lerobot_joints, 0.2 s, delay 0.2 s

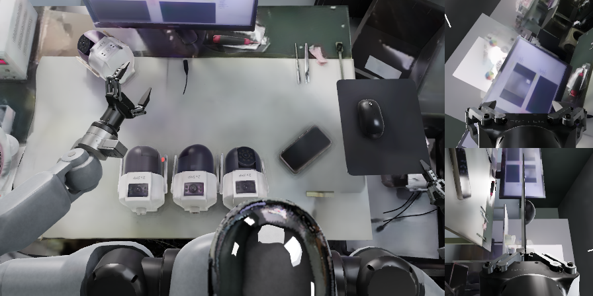R joints -140 29 58 88 -52 30 60, 308 -485 214, 90 44 0, 0 0 100, 2. L joints 127 -7 -54 -121 -8 -1 -23, 516 266 317, 91 -40 -9, -27 -41 -87, 101. Camera -15 49 1288, 32 0 -95, 1 -100 0
{"right_j1.pos": -140.2, "right_j2.pos": 29.4, "right_j3.pos": 57.5, "right_j4.pos": 88.2, "right_j5.pos": -51.6, "right_j6.pos": 29.9, "right_j7.pos": 59.9, "right_grip.pos": 2, "left_j1.pos": 126.5, "left_j2.pos": -7.2, "left_j3.pos": -53.7, "left_j4.pos": -121.0, "left_j5.pos": -8.4, "left_j6.pos": -1.0, "left_j7.pos": -23.4, "left_grip.pos": 99}

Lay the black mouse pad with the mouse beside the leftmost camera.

{"right_j1.pos": -140.2, "right_j2.pos": 29.4, "right_j3.pos": 57.5, "right_j4.pos": 88.2, "right_j5.pos": -51.6, "right_j6.pos": 29.9, "right_j7.pos": 59.9, "right_grip.pos": 0, "left_j1.pos": 121.7, "left_j2.pos": -22.7, "left_j3.pos": -48.1, "left_j4.pos": -121.9, "left_j5.pos": 14.0, "left_j6.pos": 2.3, "left_j7.pos": -19.2, "left_grip.pos": 100}
